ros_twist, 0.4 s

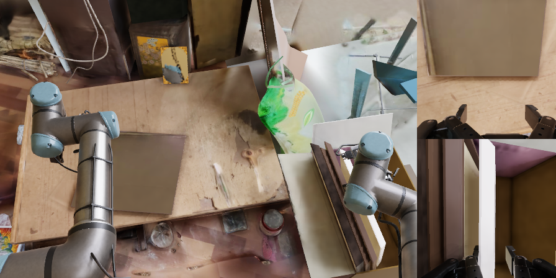R 433 -478 189, -5 -26 -96, 0 -96 26, 42. L 760 448 177, 5 17 -98, -97 25 0, 87. Camera 69 74 1231, 52 -9 -85, -17 -99 0

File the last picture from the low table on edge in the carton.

right_twist: {linear: {x: 0.000, y: 0.040, z: 0.073}, angular: {x: 0.00, y: 0.01, z: 0.00}}
right_gripper: {position: 0.068}
left_twist: {linear: {x: 0.047, y: 0.006, z: -0.069}, angular: {x: 0.00, y: 0.00, z: 0.00}}
left_gripper: {position: 0.087}
